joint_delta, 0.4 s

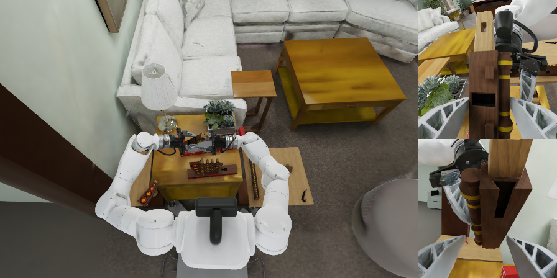R joints -31 -71 9 -37 70 -33 72, 497 78 291, -2 100 -2, 100 2 9, 55. L joints 59 -36 -60 -89 -28 8 -60, 498 97 328, 29 -84 -46, -95 -21 -23, 44. Camera -98 8 1389, 50 1 -87, 0 -100 -1

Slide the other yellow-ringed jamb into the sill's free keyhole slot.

R501499501500501500500499 L496493500500500503497456
